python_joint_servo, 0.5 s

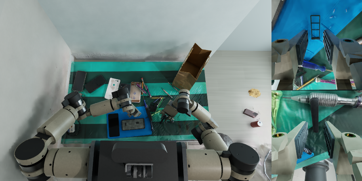R joints 138 -95 40 90 62 -116 -69, 247 -183 42, -29 21 -93, -59 -81 1, 23. L joints -141 -110 -21 67 -35 -91 -29, 301 4 26, 16 -15 -98, 71 71 0, 22. Camera 72 13 1226, 30 0 -95, 2 -100 1
right.servo_j([2.400, -1.654, 0.690, 1.573, 1.077, -2.017, -1.210])
right.gripper.move(0.023)
left.servo_j([-2.459, -1.912, -0.362, 1.174, -0.616, -1.583, -0.499])
left.gripper.move(0.022)

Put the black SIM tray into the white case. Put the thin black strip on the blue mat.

right.servo_j([2.382, -1.659, 0.670, 1.568, 1.060, -1.999, -1.219])
right.gripper.move(0.022)
left.servo_j([-2.452, -1.913, -0.357, 1.169, -0.611, -1.575, -0.498])
